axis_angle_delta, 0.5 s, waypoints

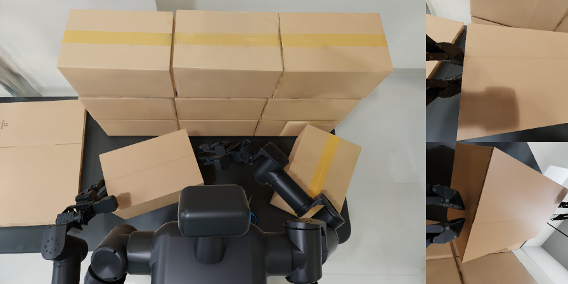R 386 50 233, 13 79 -60, 80 27 53, 18. L 253 407 237, 61 -12 -78, -78 -27 -57, 18. Camera -10 5 1444, 35 -2 -94, 0 -100 2

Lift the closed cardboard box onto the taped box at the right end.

right position: -0.4 -1.4 2.7; rotation: 1.00 -0.04 -0.02 1.1; gripper: 1.8
left position: 1.0 -2.4 2.5; rotation: -0.53 -0.17 -0.83 2.3; gripper: 1.8
